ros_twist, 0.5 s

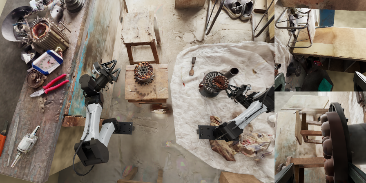R 340 -482 -194, 77 64 -5, -3 -5 -100, 62. L 324 257 272, 79 -60 -12, 10 -6 99, 84. Camera 2 1 945, 25 19 -95, 5 -98 -18

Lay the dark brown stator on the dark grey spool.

right_twist: {linear: {x: -0.021, y: -0.050, z: 0.003}, angular: {x: 0.00, y: -0.01, z: -0.01}}
right_gripper: {position: 0.065}
left_twist: {linear: {x: 0.000, y: 0.000, z: 0.000}, angular: {x: 0.00, y: 0.00, z: 0.00}}
left_gripper: {position: 0.084}
